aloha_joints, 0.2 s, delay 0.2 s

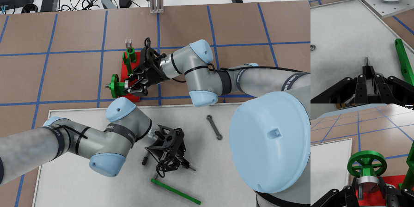R joints 102 -48 99 -155 -35 -63, 574 117 68, -4 83 -55, 99 -5 -15, 47. L joints -111 -112 -126 -41 47 100, 292 -77 36, -37 -60 -71, -88 47 6, 12. Camera 176 -4 792, 41 2 -91, -2 -100 -4
[-1.937, -1.954, -2.207, -0.717, 0.821, 1.740, 0.14, 1.788, -0.843, 1.730, -2.709, -0.608, -1.106, 0.53]

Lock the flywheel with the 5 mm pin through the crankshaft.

[-1.829, -1.780, -2.170, -0.979, 0.800, 1.722, 0.00, 1.788, -0.843, 1.730, -2.709, -0.608, -1.106, 0.07]
